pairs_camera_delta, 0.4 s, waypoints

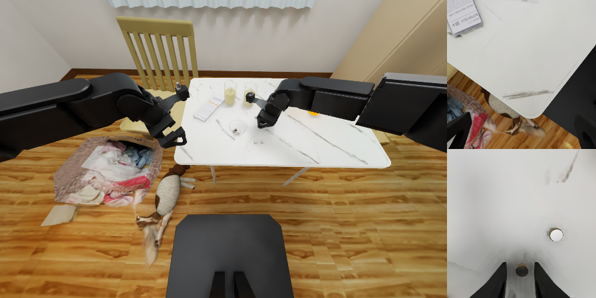R 157 -103 584, -18 40 90, 49 -76 43, 25. L -146 -56 434, 28 30 91, 57 71 -41, 99. Base. Camera 468, 0 -50 -87

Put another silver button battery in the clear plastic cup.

R: position x=-2 y=+0 z=+0 rotation rx=-0.1 ry=+0.1 rz=+0.1 grip=-12 | L: position x=+0 y=-1 z=+0 rotation rx=+0.5 ry=-0.2 rz=+0.0 grip=+1 | base forward=+0 left=+0 turn_left=+0.0
